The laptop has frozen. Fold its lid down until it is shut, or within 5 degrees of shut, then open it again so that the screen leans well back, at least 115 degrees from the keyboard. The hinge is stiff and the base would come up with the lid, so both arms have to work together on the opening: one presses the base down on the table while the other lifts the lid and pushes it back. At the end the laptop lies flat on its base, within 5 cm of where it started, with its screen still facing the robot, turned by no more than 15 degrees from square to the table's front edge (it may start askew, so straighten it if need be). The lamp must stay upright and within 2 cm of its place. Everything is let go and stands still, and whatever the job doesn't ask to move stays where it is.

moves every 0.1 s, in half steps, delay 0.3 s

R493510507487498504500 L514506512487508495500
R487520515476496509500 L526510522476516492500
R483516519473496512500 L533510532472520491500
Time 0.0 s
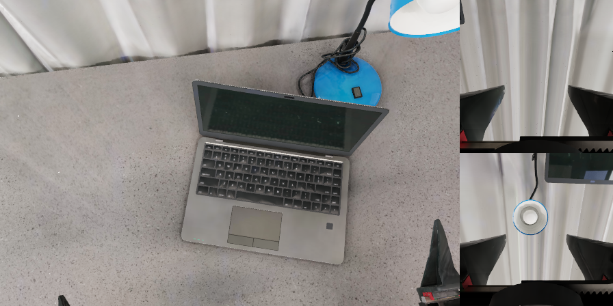C573 R574618265488508599401502488084 L446616241477505597403502477084

R478506524476496515500 L535510536472520491500
R478510526474496514500 L536514540472520491500
R478514529473498515500 L539516543472520491500
R477520531473498515500 L539524546471520489500
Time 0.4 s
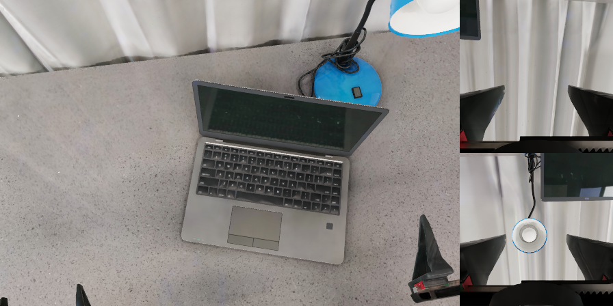C573 R572625268486525596401496486084 L450619246487523596401503486084

R475524532474500514500 L538528549471520489500
R475528532474500514500 L540536548472520491500
R477530533474502514500 L540540548472520491500
R484514524487502510500 L528526532483512494500
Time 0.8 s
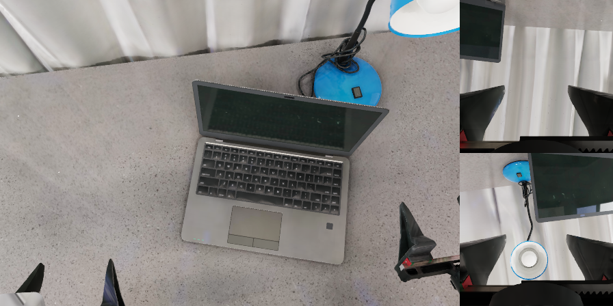C573 R568632272482544588402486487084 L457624254501544590400508497084

R485516522488502508500 L528528529486510494500
R482528528483502508500 L532540536480512494500
R484526524483502508500 L528536532482512493500
R483526522486502508500 L529540528483512494500
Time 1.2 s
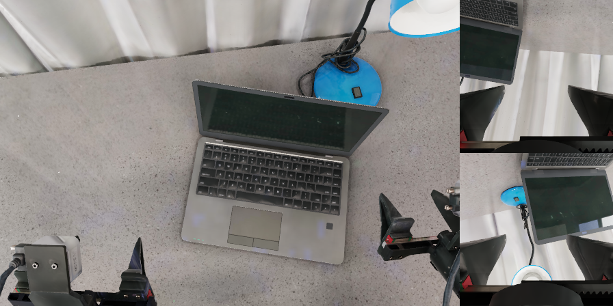C573 R565640276480557580403478491084 L464632261513559580401513506084

R481532524483504508500 L533550529480512494500
R483534522483504508500 L533552526480512494500
R484536521484504507500 L533552523482510493500
R484544518483504508500 L533556523480510494500
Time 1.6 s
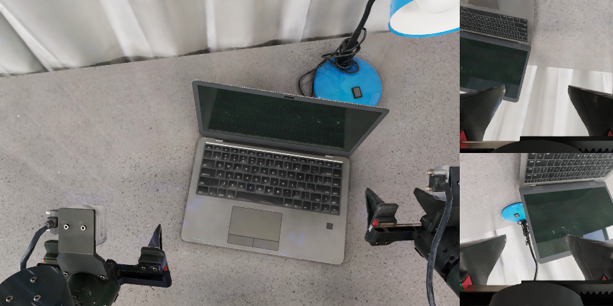C573 R562648278479567571404474496084 L469641266521569570402519511084

R484546518483504508500 L533560521480510494500
R485548517483506505500 L534564515480510494500
R486550514483506505500 L535568511480510494500
R487552512483506505500 L534566509480510494500
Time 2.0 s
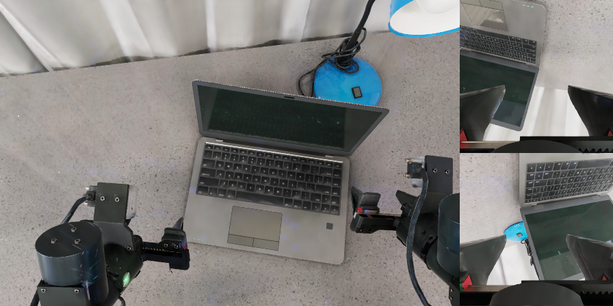C573 R560658280478576561405470503084 L475653270528577557404524514084

R488552508483506505500 L530564505483510494500
R490546507484504504500 L525558501485508495500
R491538505487504504500 L523550498487506495500
R491530505491504503500 L520540500490506496500
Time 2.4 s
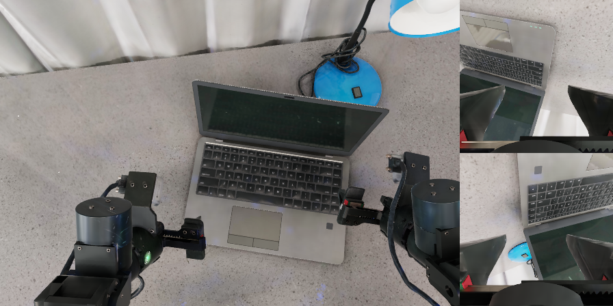C573 R558669280478583551406468510084 L481665272533583544406529516084

R493524507493504501500 L514532500492504497500
R496520507 L508528500
R497518508 L506524497
R498516507 L504522499
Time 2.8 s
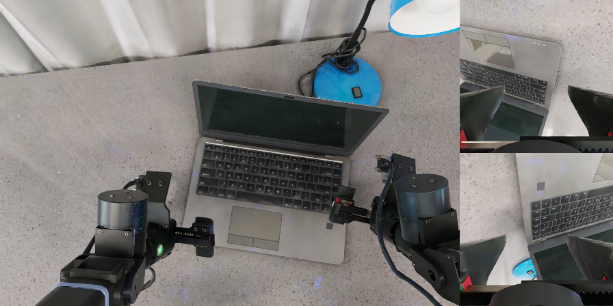C573 R557677280477587544407468515084 L484674272537586536407533517084

R498516507 L503520500
R498516507 L503522497
R498516504 L503522497
R498512504 L503520497
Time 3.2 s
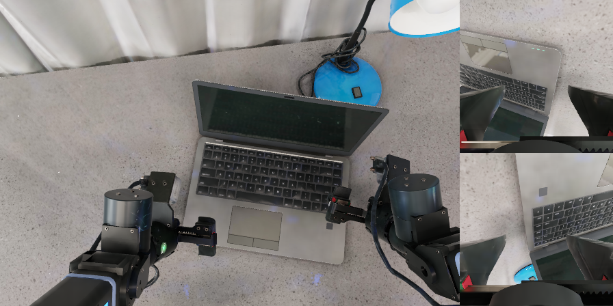C573 R557680280477587543407468516084 L485678272537586535407533517084

R498508504 L503514497
R500504503 L503508497
L503506497
L502506496
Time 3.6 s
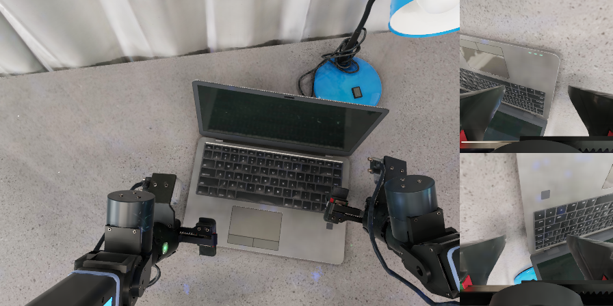C573 R556682280477587544407467516084 L485680272537586535407533517084

L502506496
L502506496
L503506497
hold
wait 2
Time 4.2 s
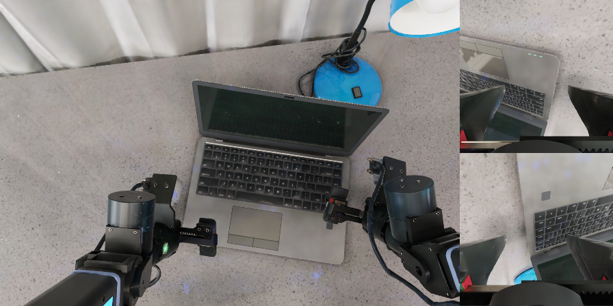C573 R556683280477587544407467516084 L485681272537586535407534517084

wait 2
R500506500 L500506500
R500512500 L499512501
R500514500 L500514500
R500514503 L499514501
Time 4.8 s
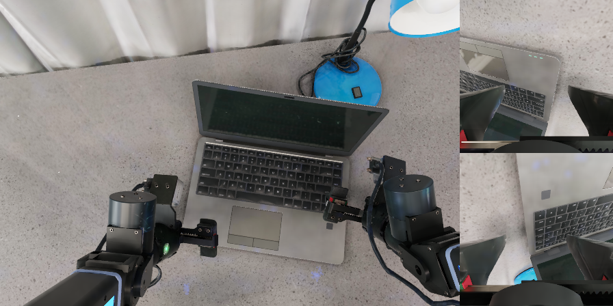C573 R556683281478587544407468516084 L485681272538586534407534517084

R500508503 L499508501
R500508503 L499510501
R500510503 L499512501
R500512503 L499514501
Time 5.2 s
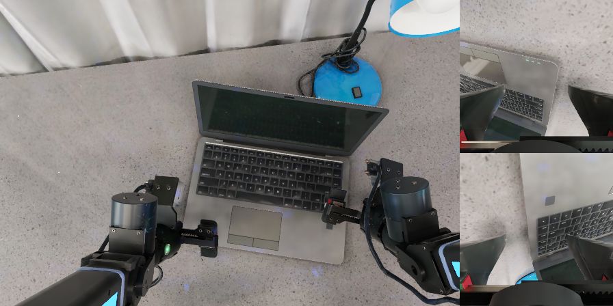C573 R557686280478587543407468517084 L486684271538586534407534517084

R500512503 L499514501
R499512499 L499508501
R500500500500500500500 L500500500
R500500500 L500500500
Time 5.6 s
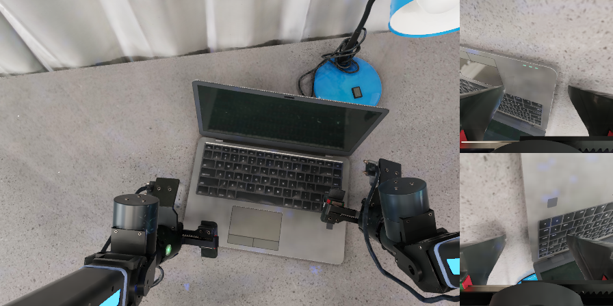C573 R556687281478587545407468516084 L486687271538586534407534517084

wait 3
L500506500
L499512501
L499512499
L500500500500500500500
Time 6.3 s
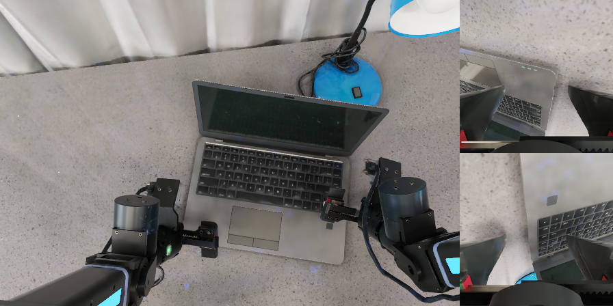C573 R556687282478586545407468516084 L486687271538586535407534517084

L500500500
hold
hold
hold
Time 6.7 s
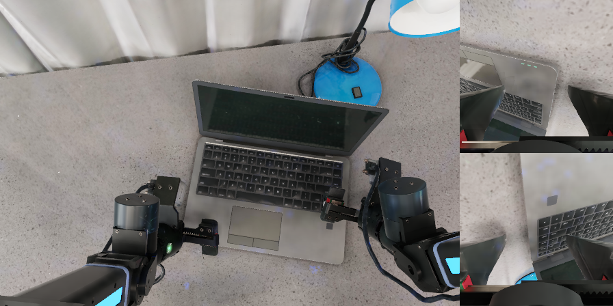C573 R556687282478586545407468516084 L486687273538585536408534518083

hold
R496496496 L499498493
R492490491496498501500 L497494489497500503500
R486492497 L506496489
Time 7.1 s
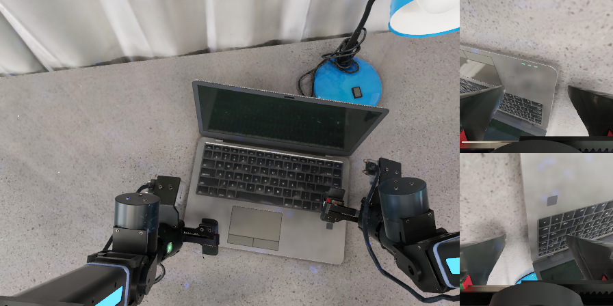C573 R556687282478586545407468516084 L486687273538585536408534518083

R483498502 L511498495
R481500507 L516500496
R484498510 L513498499
R484498510 L514498500
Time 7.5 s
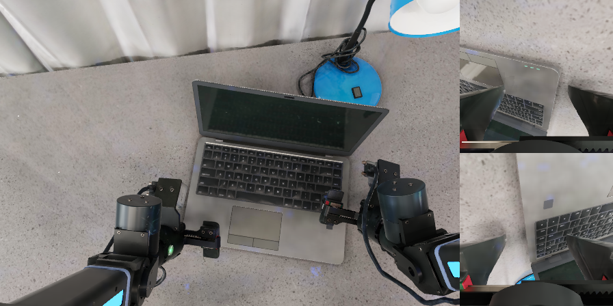C573 R555687280477587543407467516084 L487687271538586534407534518083

R484498510 L516498502
R484498510501500501500 L517494500502500496500
R484494510503498503500 L521492496500504492500
R479492507501496507500 L531490492499508487500
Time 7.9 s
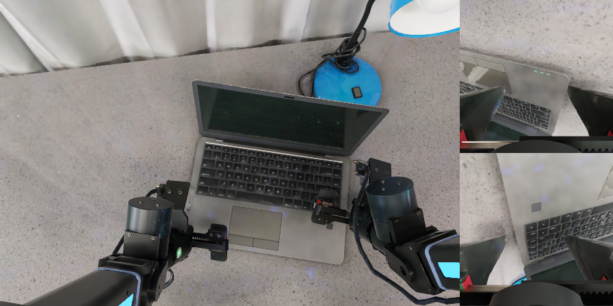C573 R551687280476587543407467515084 L490687270537586534407533517083

R470490506501494510500 L541486488498510483500
R464482518505492511500 L553486477495510477500
R454474527508486514500 L566486465491512473500
R440470530509480519500 L572482462491512470500
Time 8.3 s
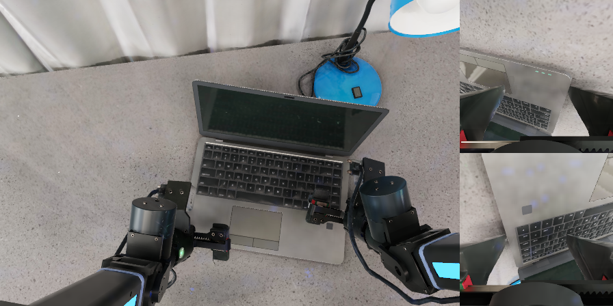C573 R549686280474587542407465515084 L490687270536587534407532516084

R427468531511474523500 L574478462491510467500
R420466535511468526500 L570478469494506467500
R413464539511462529500 L566478473496504470500
R406460540512460533500 L563478476498502472500
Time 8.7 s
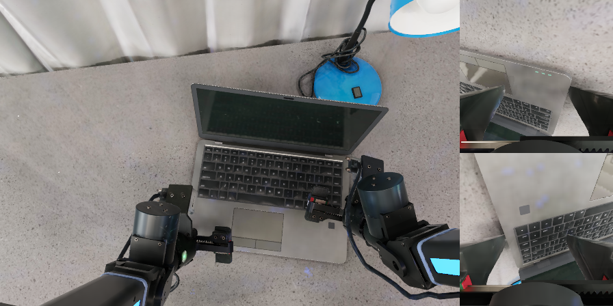C573 R549687281476588541406468515084 L491687268536587534407534513084

R399458542512458536500 L558478480498500474500
R396458536509456538500 L555480486499498476500
R500500500500500500500 L500500500500500500500
R500500500500500500500 L500500500500500500500
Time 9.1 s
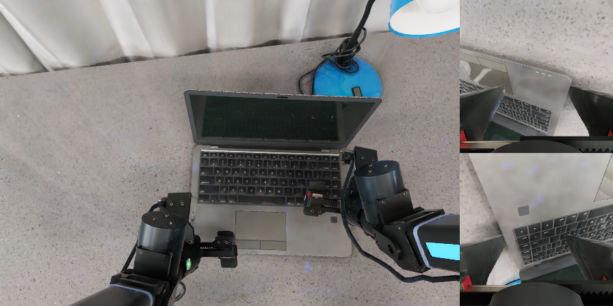C573 R549688285477589538404472508084 L493687266536586536407537504084

R496498498
R496498504
R496498504
R496498504
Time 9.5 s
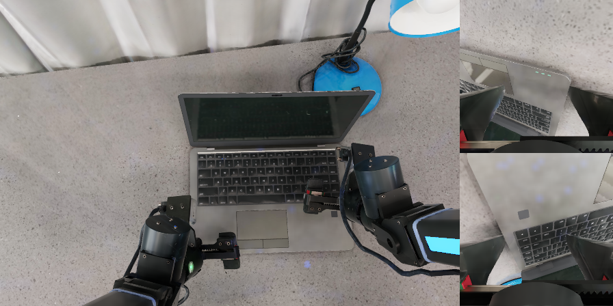C573 R549688286476590538404472505084 L493687265536586536407538501084

R498492507504490507500 L502498496506494503500
R498486510507480513500 L500496492510488510500
R487484507507480516500 L509494495507492504500
R480486505505486511500 L514490500504498496500
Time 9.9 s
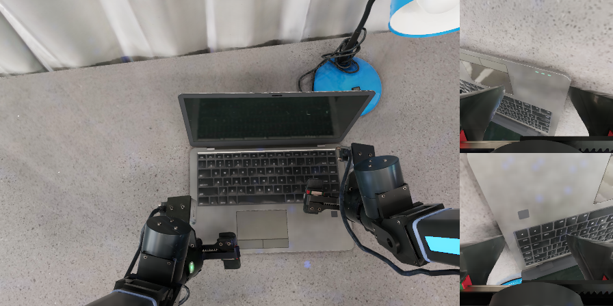C573 R549688286476590537404472505084 L493687265535586537407537501084

R473486501504490510500 L525488501502504490500
R462484498503488514500 L537486501500508486500
R445476506504484518500 L548484493498512480500
R428468511507478524500 L561482483496514473500
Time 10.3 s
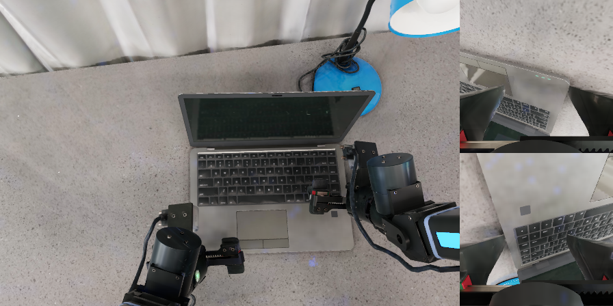C573 R549687286468588536406467498084 L494687263529586541406533497084

R429468510507478524500 L560482484496514473500
R413464514506474530500 L562478490498514472500
R401462515506470533500 L562478493496514470500
R396460513506468536500 L562476493498514469500
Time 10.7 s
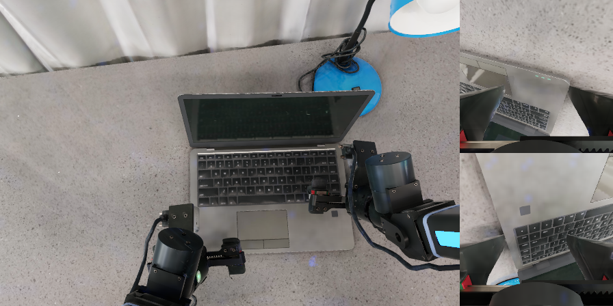C573 R549687286469588536405468498084 L494687263529586541406533497084

R392458517508464537500 L561476497499512470500
R391458519509464538500 L561476500501510472500
R391456516508464540500 L558476503502510473500
R392456509505464540500 L555476505502512476500
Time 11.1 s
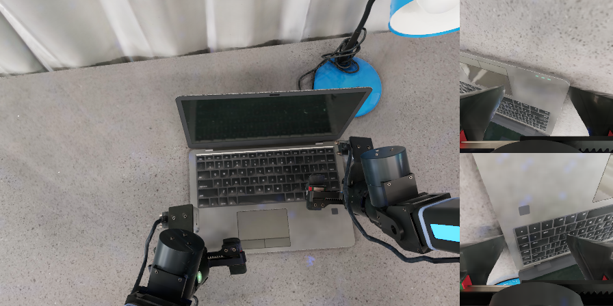C573 R549688288471589534405470497084 L494687262530586541406535494084

R394458505503464541500 L555476508503510477500
R392458503503464541500 L556476510503508477500
R394458505502462542500 L556476513506508478500
R394458502502462542500 L558474514506510478500
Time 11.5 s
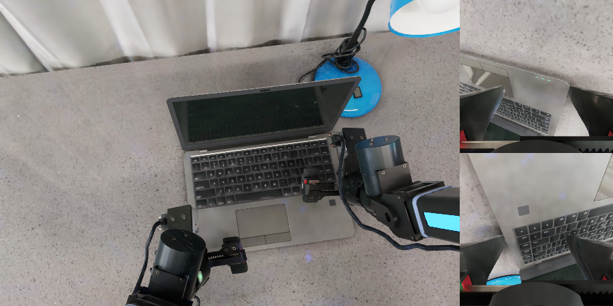C573 R547688292471589535404472493084 L495687262530586540408537490084

R397458496502466542500 L556474513506512478500
R400458491500470544500 L555474511506514478500
R400458488500470544500 L555474511506514478500
R400458488500470544500 L555476511506514478500
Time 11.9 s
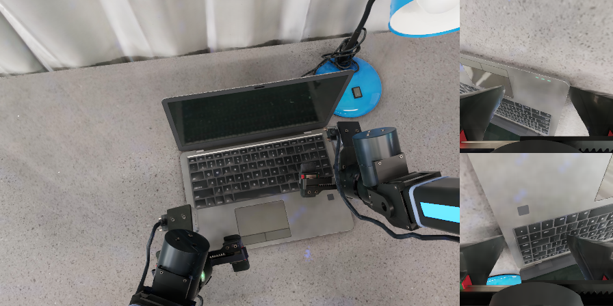C573 R546688295470589533405472489084 L495687262528587541408537486084

R400458488500470544500 L555476511506516478500
R400458488500470544500 L555474511506516478500
R400458488500470544500 L555474511506516478500
R400458488500470544500 L555474511508516479500
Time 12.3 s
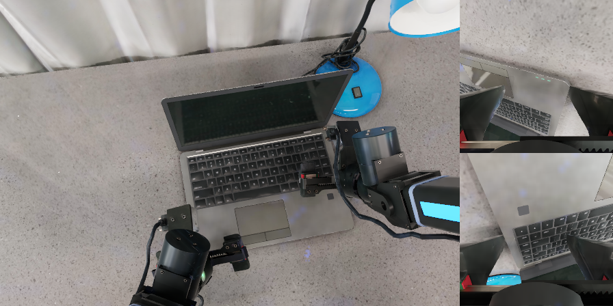C573 R546688295470589533405472488084 L495687262528587541408537486084

R429464493501476535500 L539480509509510486500
R459472498502482528500 L522484506509506495500
R476476501502486523500 L514486506509502497500
R479456492508472514500 L496474498506512483500
R483436483514460509500 L479464492504520469500
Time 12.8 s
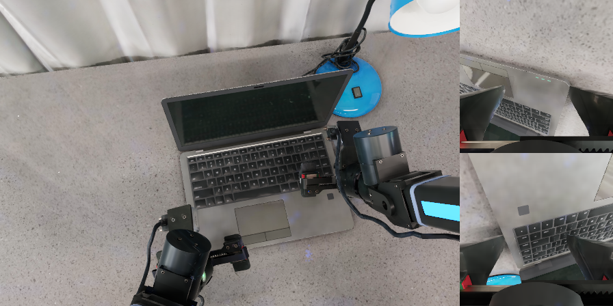C573 R546688295469589533405471488084 L495687262528587541408536486084

R482428481517452506500 L483458491502526462500
R495442480516456496500 L489462488501526466500
R500460486515462483500 L505466482499528467500
R493464496517464481500 L509468483499528467500
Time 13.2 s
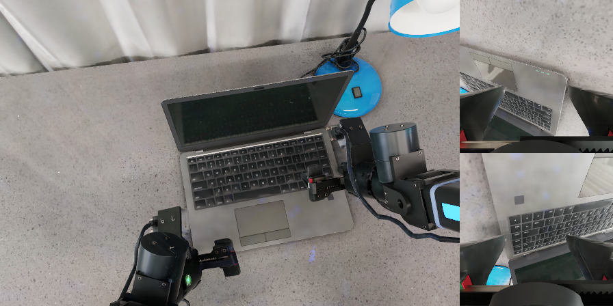C573 R544679294457585531411465472084 L493683261540582541412547492084

R490466507519466479500 L512474489501528466500
R486466514520466478500 L510482490498526466500
R487466515520468475500 L510490488498526466500
R488466514520468475500 L510492488498526466500
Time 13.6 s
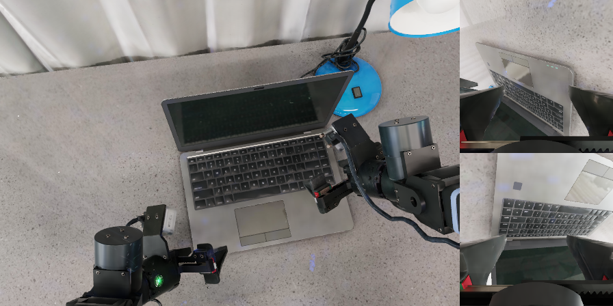C573 R543671292457586528418476448084 L493676259563570533424565505084

R488464514519468476495 L502502490499522473500
R487464515520468478495 L493512490500516480500
R486464514520468478495 L493516490502508490500
R486464514522468476500 L497512494502504496500
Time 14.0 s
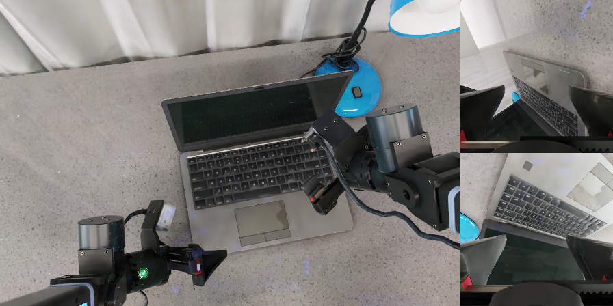C573 R541665294463588530428494431084 L494675258580556521441580514084

R487462515520470475500 L499510499
R485462517519470476500 L496512501
R487462515520468478500 L492514500
R486464514520468478500 L489516500
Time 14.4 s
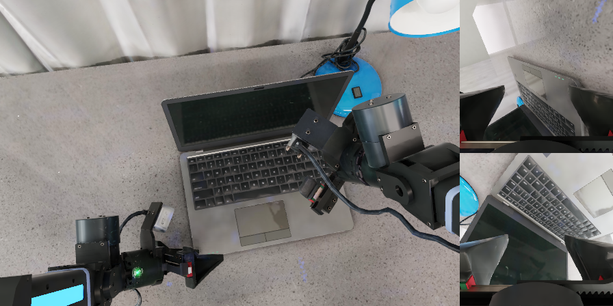C573 R538659296469589534444511418079 L493678257584551516446583516084

R486462514520468478500 L484522498
R484460515520468478500 L483530497
R485460517520468478500 L483530497498500510500
R484462515519468476500 L484530498498500513500
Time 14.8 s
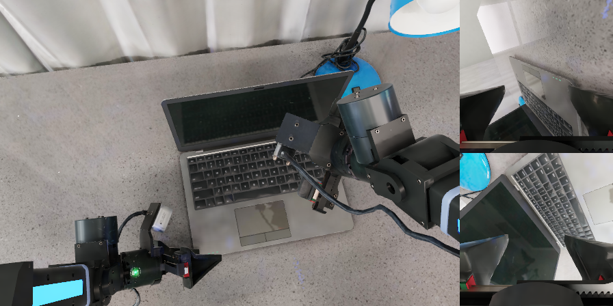C573 R535653298475589538464528411079 L493679257587547516451585517083

R484460515519468476495 L486530497497498517500
R486460514520468478495 L486530497498498518500
R486460514520470478495 L486532497498498518500
R484460515520470478500 L486532497495498518500
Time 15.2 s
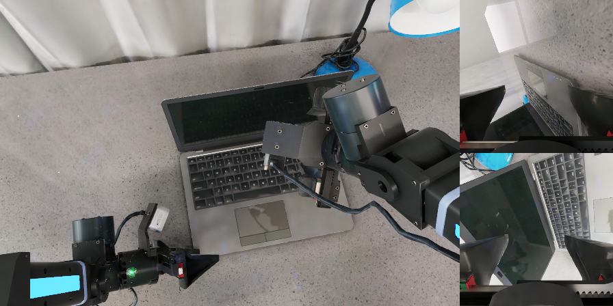C573 R532647300479588543487542410078 L493679257589543516455587518083

R483460517520468478500 L486532497495498518500
R483460519520468478500 L486532497495498518500
R482468542515478483500 L486532497495498518500
R480478566510486490500 L486530497495498518500
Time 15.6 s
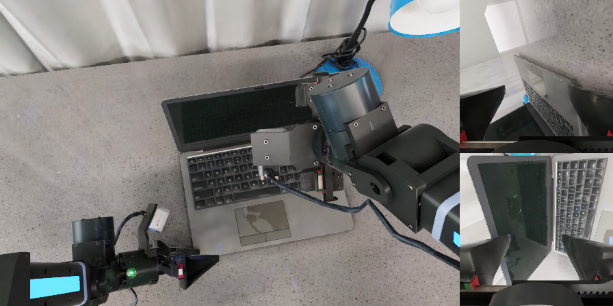C573 R529641302481585549509551414073 L493679257589543517455587519083

R486492563506492494500 L486532497495498518500
R492510552502496496493 L486532497495498518500
R489518546501496499493 L486532497495498518500
R489522541 L486532497495498518500
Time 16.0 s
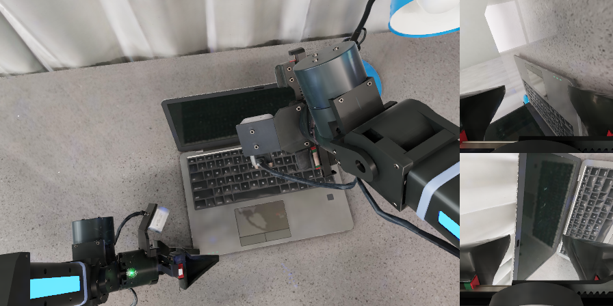C573 R525636311482582554528557423072 L493679257589543517455587519083

R492512530 L486532497495498518500
R491512520500500503495 L486532497495498518500
R491516514500500503495 L486532497495498518500
R493518510 L486532497495498518500
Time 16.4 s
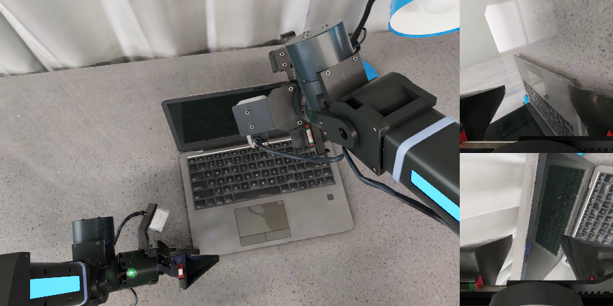C573 R524639318483582554530556423066 L493679257589543517455587519083

R493514510 L486532497495498518500
R494516508 L486532497495498518500
R497518506 L486530497495498518500
R497518506 L486530497495498518500
